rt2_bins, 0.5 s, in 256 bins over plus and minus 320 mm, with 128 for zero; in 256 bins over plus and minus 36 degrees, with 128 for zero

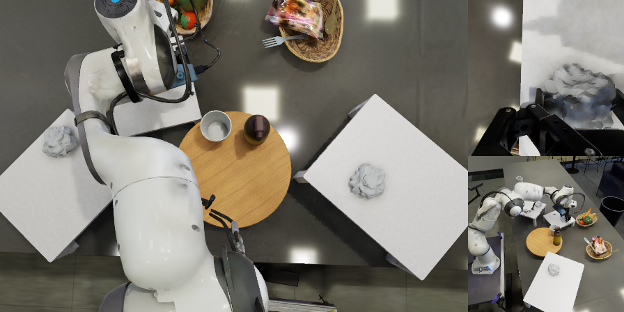R 695 228 82, 1 -1 -100, -38 92 -1, 75. Camera 425 20 899, 8 2 -100, 8 -100 -1

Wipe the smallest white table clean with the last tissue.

0 122 155 129 128 128 127 154
